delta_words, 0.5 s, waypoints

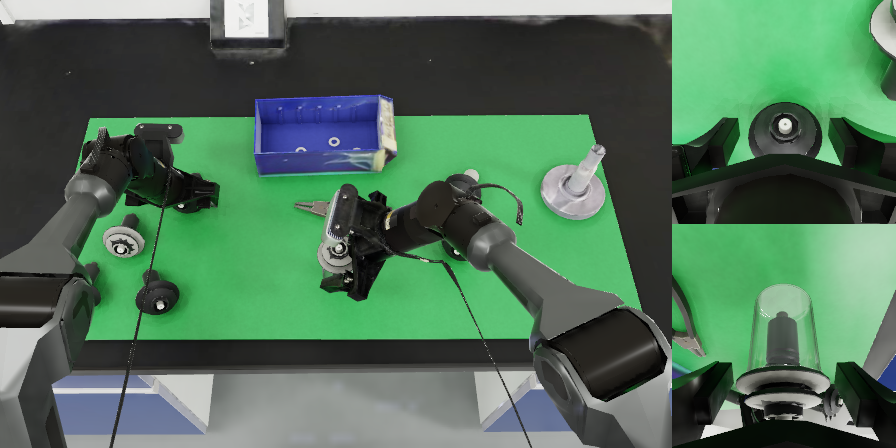R -7 771 387, -62 77 12, -21 -1 -98, 81. L -259 812 513, 13 94 31, -99 10 12, 81. Camera 849, -1 87 50, 100 1 0

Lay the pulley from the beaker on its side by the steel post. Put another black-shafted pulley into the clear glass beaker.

R right 1 up 1 near 1 tipaway 0 close 58 L down 1 near 1 tipaway 0 close 57
